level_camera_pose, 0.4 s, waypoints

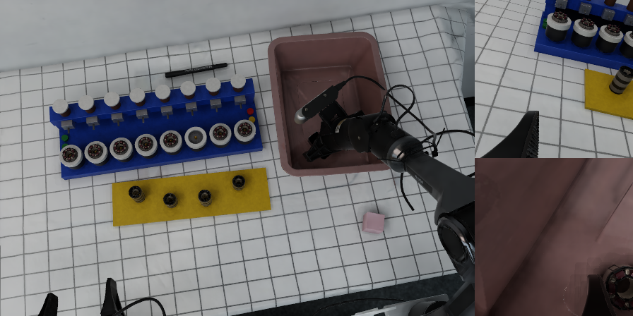R 173 927 339, -23 93 29, 78 -1 63, 34. L -257 809 20, -12 37 92, 96 -21 21, 100. Camera 953, 0 95 30, 100 0 0
R543732335477593529578499563034 L436702255488537592596479521100

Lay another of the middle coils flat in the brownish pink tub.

R539710334477593529578499563033
